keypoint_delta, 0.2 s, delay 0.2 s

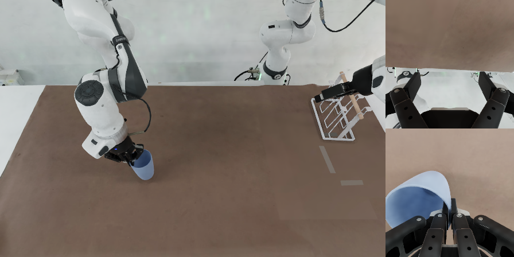R -206 767 421, 11 99 0, -99 11 -11, 6. L 423 571 546, -40 85 34, -88 -25 -40, 88. Camera 891, 1 80 59, 100 -1 0

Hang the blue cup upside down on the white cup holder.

R522447513549483510563492511 L503508497470464486442477525
